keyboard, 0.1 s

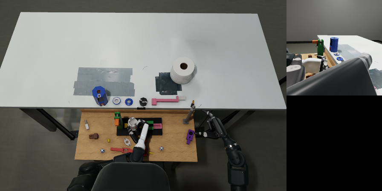R 259 947 334, -94 -2 34, 34 -8 94, 97, tips -13 46 193, -3 161 188, -19 101 133, -40 110 125, -61 122 120. L -54 1154 387, -61 53 58, 75 15 64, 57, tips 62 79 160, 54 168 157, 50 112 118, 72 114 107, 94 120 97. Camera 1145, 0 90 44, 100 0 0

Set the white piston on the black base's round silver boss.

L> a1 r2 x21
